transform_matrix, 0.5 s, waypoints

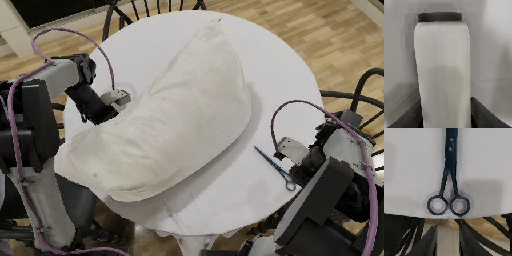R 218 -349 56, 0 0 -100, 71 -70 0, 19. L 374 182 20, -14 -29 -95, -60 -73 32, 37. Camera 1 -67 771, 45 1 -89, 2 -100 0
right matrix: 0.700 0.714 -0.001 0.218 0.714 -0.700 -0.001 -0.349 -0.001 0.000 -1.000 0.056; gripper: 0.019
left matrix: 0.784 -0.604 -0.141 0.374 -0.616 -0.732 -0.292 0.182 0.073 0.315 -0.946 0.020; gripper: 0.037

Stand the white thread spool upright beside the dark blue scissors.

right matrix: 0.660 0.751 0.019 0.249 0.741 -0.655 0.150 -0.276 0.125 -0.084 -0.989 0.139; gripper: 0.031
left matrix: 0.744 -0.660 -0.101 0.389 -0.652 -0.686 -0.323 0.198 0.144 0.306 -0.941 0.081; gripper: 0.030
